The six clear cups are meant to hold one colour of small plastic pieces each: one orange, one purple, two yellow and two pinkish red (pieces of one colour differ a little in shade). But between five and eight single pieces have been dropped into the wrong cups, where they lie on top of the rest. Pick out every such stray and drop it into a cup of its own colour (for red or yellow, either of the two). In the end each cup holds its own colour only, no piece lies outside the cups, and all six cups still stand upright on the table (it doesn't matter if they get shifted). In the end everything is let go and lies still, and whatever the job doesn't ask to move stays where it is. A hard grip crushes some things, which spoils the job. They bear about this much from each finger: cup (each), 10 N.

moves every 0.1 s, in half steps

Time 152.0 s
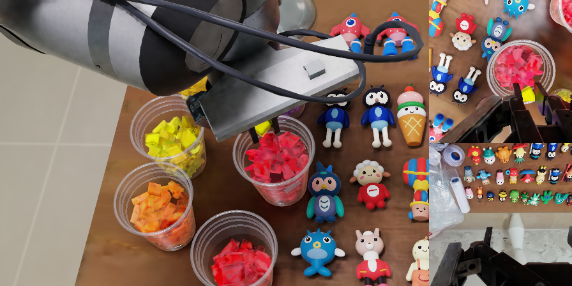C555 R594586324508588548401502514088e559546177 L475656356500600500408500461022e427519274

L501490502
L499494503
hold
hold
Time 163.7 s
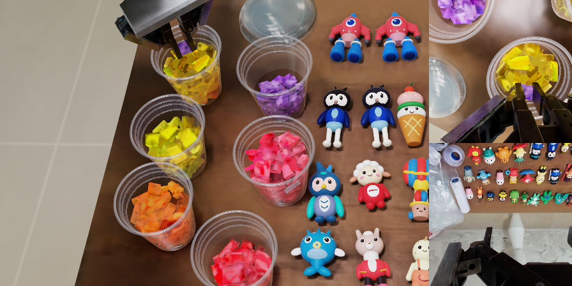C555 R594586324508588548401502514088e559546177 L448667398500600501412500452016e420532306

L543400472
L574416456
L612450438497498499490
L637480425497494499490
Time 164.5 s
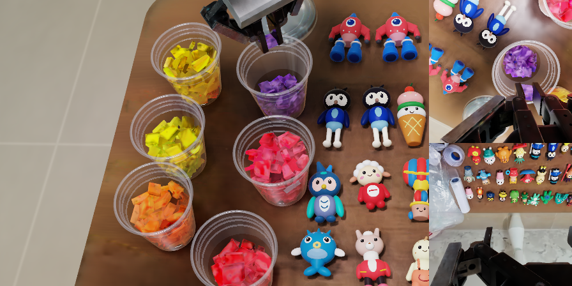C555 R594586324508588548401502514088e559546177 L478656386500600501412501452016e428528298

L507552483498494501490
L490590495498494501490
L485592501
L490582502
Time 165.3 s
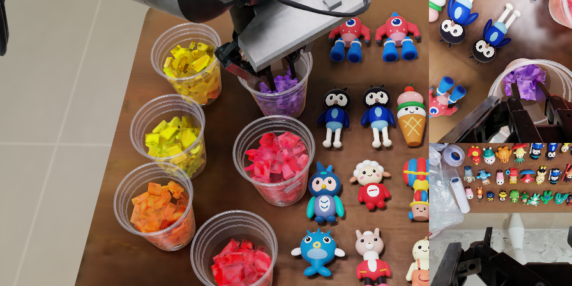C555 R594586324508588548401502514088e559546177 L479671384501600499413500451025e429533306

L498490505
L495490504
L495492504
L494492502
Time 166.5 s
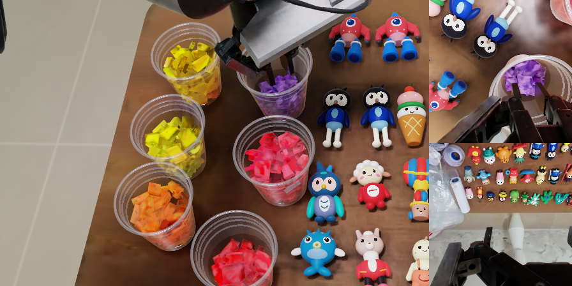C555 R594586324508588548401502514088e559546177 L478669385500600500414500449024e429532305

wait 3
L499484498
L499468498
L499424498499508498500
L501384497499514498500
L495352491499524496500
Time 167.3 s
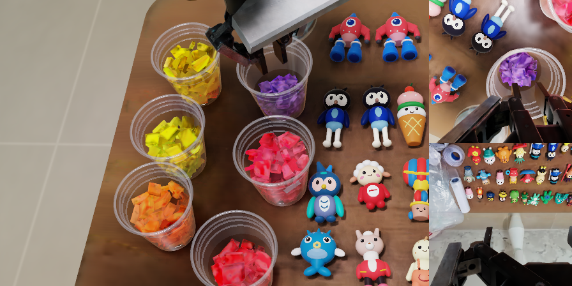C555 R594586324508588548401502514088e559546177 L477660385497600501412498452024e429529299

L489336487498530494500
L464342477498538494540
L442358470497542492540
L412380455497546492540
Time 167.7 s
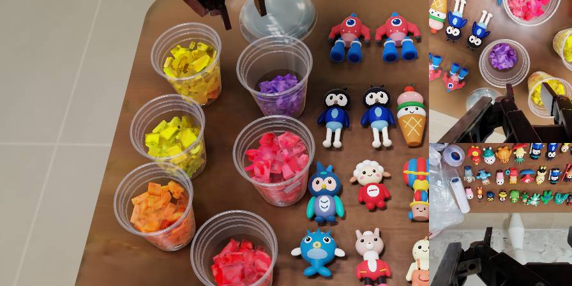C555 R594586324508588548401502514088e559546177 L471637383497600501405497469043e426522284

L390396442497548492540
L381408436498550494538
L381414435500548494526
L401426442500546494513
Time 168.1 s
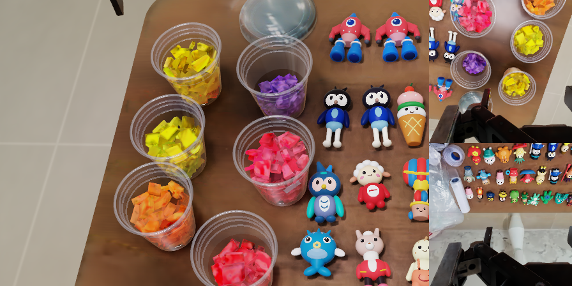C555 R594586324508588548401502514088e559546177 L452622375497600500400497492087e423518266

L419438453499542492500
L449458465499536492500
L471474479499532492500
L492488490499522492500
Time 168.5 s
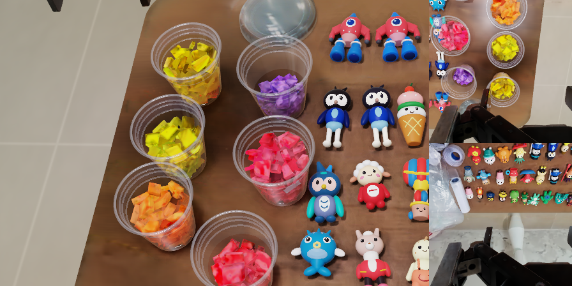C555 R594586324508588548401502514088e559546177 L442614369496600501400496509087e421517255

L504498499499514492500
L509502501499508492500
L511502502499506492500
L512500504499506492500
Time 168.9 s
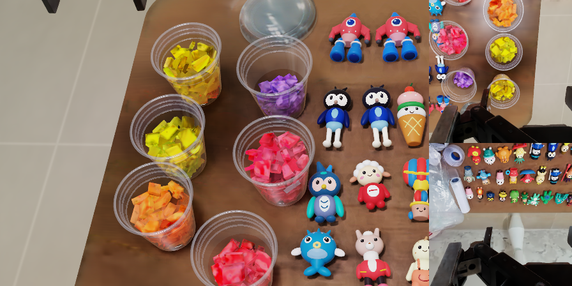C555 R594586324508588548401502514088e559546177 L441614368497600500401497512087e421518254

L512500504499506492500
L508500505500504494500
L505500507
L503500508
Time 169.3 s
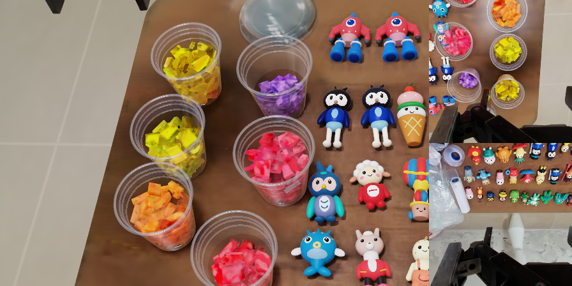C555 R594586324508588548401502514088e559546177 L442615368500600500401500514087e421518254

L505498507
L505498507
L504498505
L502498506
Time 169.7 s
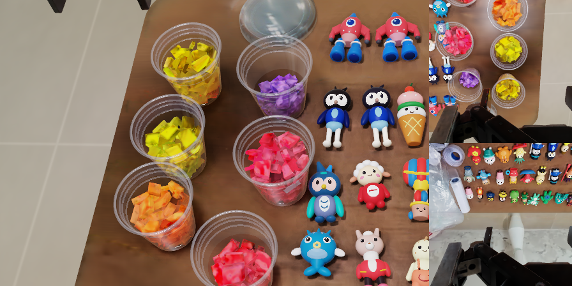C555 R594586324508588548401502514088e559546177 L443615368500600500401500514087e422518254

L499498504
L499498504
hold
hold
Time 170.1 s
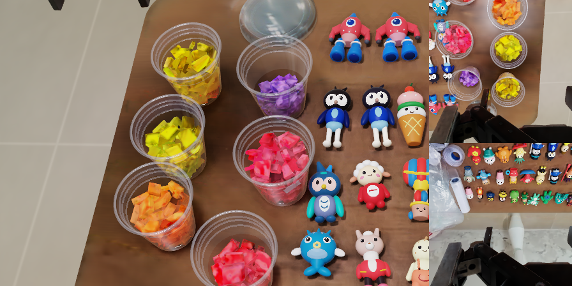C555 R594586324508588548401502514088e559546177 L443614369500600501401500514087e422518254

hold
hold
hold
hold
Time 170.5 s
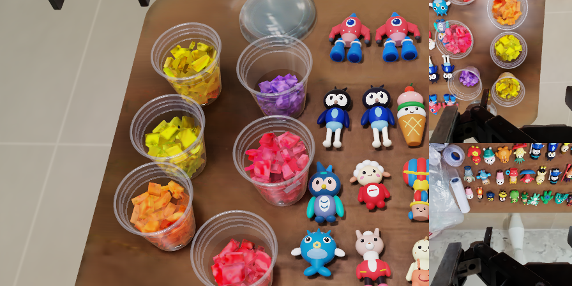C555 R594586324508588548401502514088e559546177 L443614369500600501401500514087e422518254

hold
hold
hold
hold
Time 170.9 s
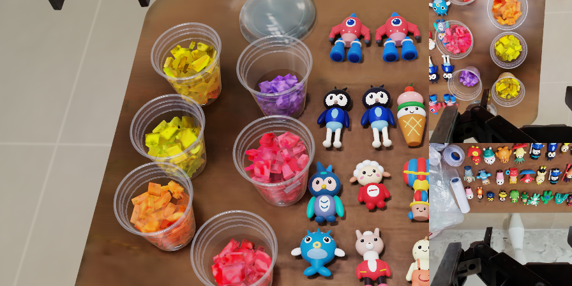C555 R594586324508588548401502514088e559546177 L443614369500600501401500514087e422518254

hold
hold
hold
hold
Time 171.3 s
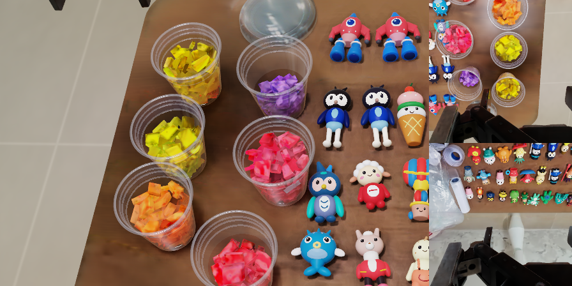C555 R594586324508588548401502514088e559546177 L443614369500600500401500514087e422518255

done
